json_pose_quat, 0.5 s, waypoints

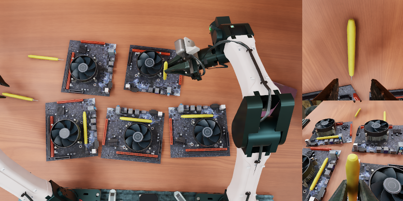R 402 -47 154, -19 92 -35, 98 14 -14, 10. L 335 484 73, 0 -28 -96, 98 -17 5, 33. Camera 148 1 863, 21 0 -98, 4 -100 1
{"right": {"position": [0.402, -0.047, 0.154], "rotation": [0.469, -0.566, -0.594, -0.327], "gripper": 0.010}, "left": {"position": [0.335, 0.484, 0.073], "rotation": [0.110, 0.760, 0.635, -0.090], "gripper": 0.033}}

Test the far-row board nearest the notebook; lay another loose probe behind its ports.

{"right": {"position": [0.402, -0.047, 0.155], "rotation": [0.469, -0.566, -0.594, -0.328], "gripper": 0.000}, "left": {"position": [0.333, 0.482, 0.014], "rotation": [0.109, 0.751, 0.636, -0.141], "gripper": 0.034}}
